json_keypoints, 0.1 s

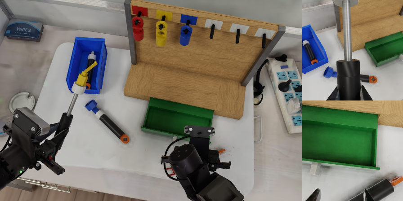R 320 -82 91, 68 4 -74, 7 -100 2, 46. L 265 241 234, 80 -40 -44, -41 -91 6, 24. Camera 120 1 817, 40 8 -91, 19 -98 0
{"right": {"points": [238.6, -86.8, 179.5, 317.4, -49.5, 90.7, 322.1, -115.4, 91.7]}, "left": {"points": [168.5, 288.1, 287.5, 255.9, 220.7, 235.4, 274.1, 260.6, 232.8]}}

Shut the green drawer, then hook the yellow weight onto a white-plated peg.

{"right": {"points": [242.4, -81.4, 183.0, 321.9, -49.9, 92.4, 320.9, -116.5, 92.9]}, "left": {"points": [170.1, 292.1, 287.2, 266.0, 242.2, 234.2, 273.5, 260.7, 234.1]}}
